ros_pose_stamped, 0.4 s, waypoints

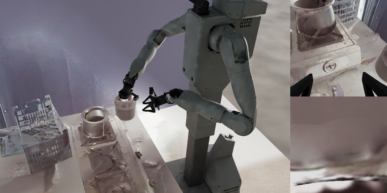R 492 -304 137, 25 -22 -94, 72 69 3, 24. L 429 15 286, 85 -31 -42, -34 -94 0, 69. Base. Head 0 54. Camera 897 1449 1393, -26 -78 -56, -95 31 0
right_pose: {position: {x: 0.4922, y: -0.3039, z: 0.1367}, orientation: {x: 0.390, y: 0.906, z: -0.052, w: 0.158}}
right_gripper: {position: 0.0238}
left_pose: {position: {x: 0.4292, y: 0.0146, z: 0.2863}, orientation: {x: 0.830, y: -0.146, z: 0.530, w: 0.092}}
left_gripper: {position: 0.0694}
base: {forward: 0.0000, left: 0.0000, turn_left: 0.000}
head: {pan: 0.000, tilt: 0.942}

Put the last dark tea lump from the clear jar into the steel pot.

right_pose: {position: {x: 0.4820, y: -0.3052, z: 0.1256}, orientation: {x: 0.350, y: 0.926, z: -0.056, w: 0.134}}
right_gripper: {position: 0.0252}
left_pose: {position: {x: 0.4291, y: 0.0146, z: 0.2863}, orientation: {x: 0.830, y: -0.146, z: 0.531, w: 0.092}}
left_gripper: {position: 0.0688}
head: {pan: 0.000, tilt: 0.940}
